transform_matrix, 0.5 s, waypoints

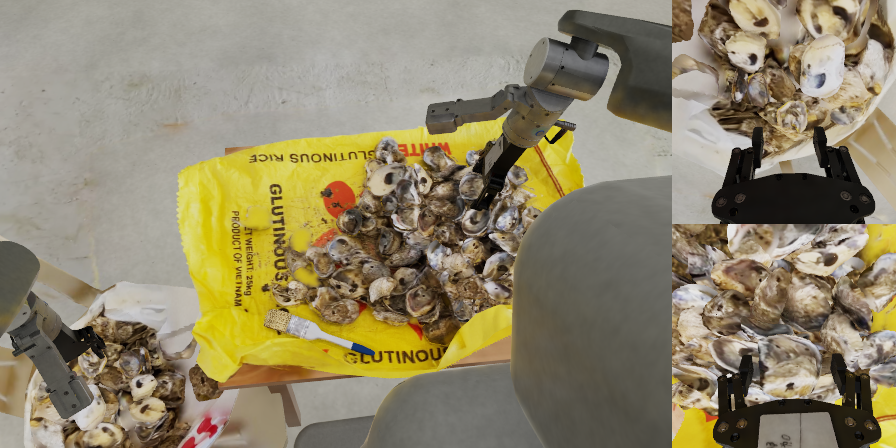R 460 -129 114, 5 17 -98, 96 -29 0, 70. L 280 554 -36, -4 1 -100, -50 87 3, 46. Camera 7 158 782, 51 -5 -86, -10 -99 0
right matrix: 0.283 0.958 0.048 0.460 0.942 -0.287 0.173 -0.129 0.180 -0.004 -0.984 0.114; gripper: 0.070
left matrix: -0.866 -0.499 -0.045 0.280 -0.499 0.866 0.006 0.554 0.036 0.027 -0.999 -0.036; gripper: 0.046

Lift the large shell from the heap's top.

right matrix: 0.283 0.958 0.052 0.461 0.942 -0.288 0.171 -0.129 0.179 0.001 -0.984 0.107; gripper: 0.029
left matrix: -0.869 -0.494 0.038 0.359 -0.494 0.869 -0.002 0.481 -0.032 -0.020 -0.999 0.027; gripper: 0.045
